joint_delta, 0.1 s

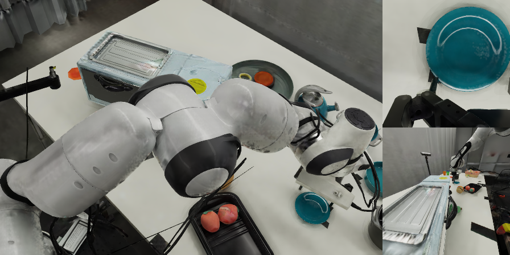R joints -23 57 0 -79 0 135 -32, 655 -282 9, -3 1 -100, -16 99 2, 88. Camera 29 -393 982, 45 44 -78, 70 -72 0

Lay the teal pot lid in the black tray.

R495513502508500519491499
